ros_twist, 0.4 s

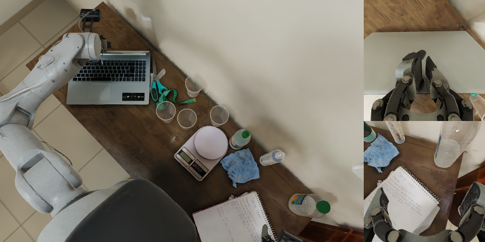R 354 -344 194, 77 22 -59, 29 -96 2, 121. L 395 602 219, 36 35 -87, 70 -72 0, 0. Camera 212 -5 1251, 17 17 -97, 70 -71 0

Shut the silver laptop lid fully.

right_twist: {linear: {x: 0.000, y: 0.000, z: 0.000}, angular: {x: 0.00, y: 0.00, z: 0.00}}
right_gripper: {position: 0.121}
left_twist: {linear: {x: -0.074, y: -0.072, z: -0.055}, angular: {x: -0.04, y: 0.04, z: 0.01}}
left_gripper: {position: 0.000}
